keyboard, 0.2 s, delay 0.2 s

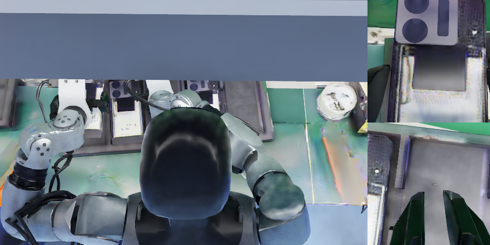R -58 997 435, -11 83 55, 98 0 20, 14. L -207 882 384, 1 67 74, 100 0 -2, 77. Camera 1044, 0 94 34, 100 0 0

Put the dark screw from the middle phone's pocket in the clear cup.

R> a1 f3 w4 L> x10
